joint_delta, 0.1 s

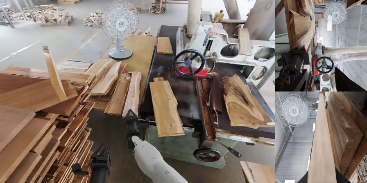R joints -8 0 22 75 -98 29 10, 705 -73 55, 99 -15 1, 1 -1 -100, 20. L joints -22 22 -20 -122 101 -10 -3, 468 98 159, 95 -30 -1, 1 -1 100, 41. Torso joints -164. Base. Head -16 42. Camera 172 40 725, 71 -21 -67, -28 -96 0

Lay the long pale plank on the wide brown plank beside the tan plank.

R488504491472493497524480 L500500500500500500500501 B500500500 E500500
